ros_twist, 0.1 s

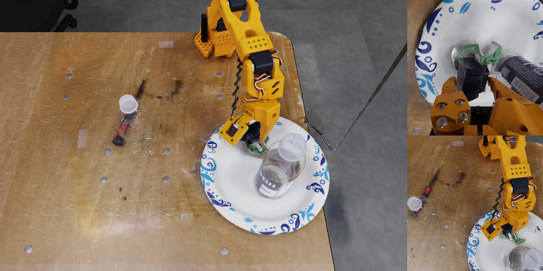R 267 67 65, 33 9 -94, 73 60 32, 37. Camera 545 -36 601, -45 0 -89, 0 100 0

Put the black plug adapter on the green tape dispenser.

twist: {linear: {x: 0.012, y: 0.031, z: -0.017}, angular: {x: 0.00, y: -0.01, z: 0.11}}
gripper: {position: 0.000}
